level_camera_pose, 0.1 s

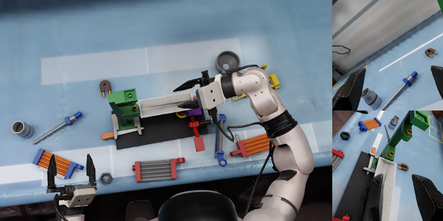R 33 727 241, -89 44 -7, -28 -43 86, 33. L -233 802 106, -12 2 99, 85 53 9, 80. Camera 952, 0 96 28, 100 0 0
R508682310411544493472457586033 L442701276488502599585553509080

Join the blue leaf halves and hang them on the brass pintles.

R510686309414550487462455581033
